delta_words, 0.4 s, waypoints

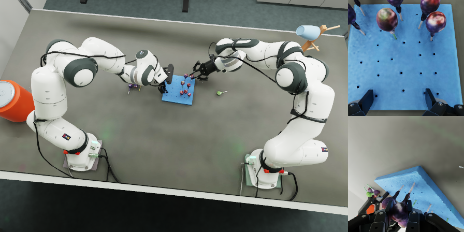R 137 1135 686, -78 60 -15, 51 48 -71, 27. L -23 1188 635, 37 93 -5, -13 0 -99, 85. Camera 1206, 2 94 34, 100 -2 0

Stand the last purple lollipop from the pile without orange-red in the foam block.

R left 2 up 4 away 3 tipnear 1 close 27 L down 8 tipaway 0 close 1
